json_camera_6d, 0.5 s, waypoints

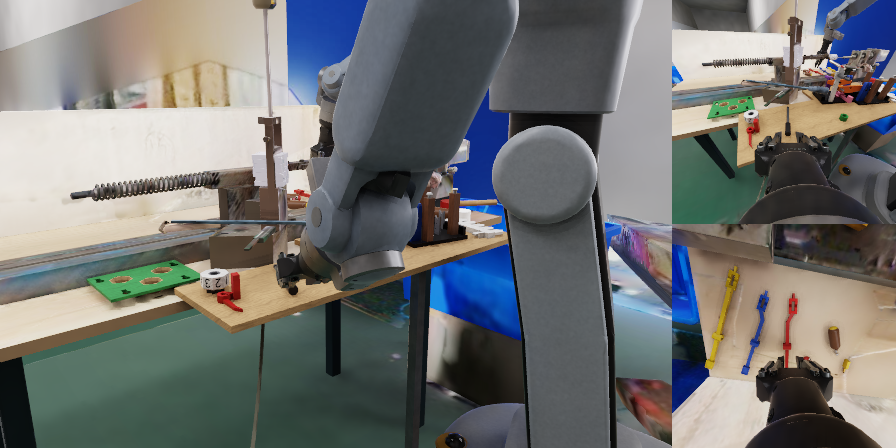R -53 -116 1497, -22 89 41, -64 18 -74, 27. L -57 85 758, -28 32 91, 94 -8 32, 33. Camera 307, 0 -97 -25
{"right": {"position": [-0.053, -0.116, 1.497], "rotation": [0.733, 0.428, -0.530, -0.643, 0.179, -0.745], "gripper": 0.027}, "left": {"position": [-0.057, 0.085, 0.758], "rotation": [-0.178, -0.945, 0.276, 0.944, -0.084, 0.320], "gripper": 0.033}}

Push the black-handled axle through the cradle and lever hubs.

{"right": {"position": [-0.052, -0.119, 1.503], "rotation": [0.730, 0.434, -0.528, -0.647, 0.187, -0.739], "gripper": 0.027}, "left": {"position": [-0.065, 0.091, 0.778], "rotation": [-0.161, -0.948, 0.274, 0.949, -0.072, 0.308], "gripper": 0.034}}
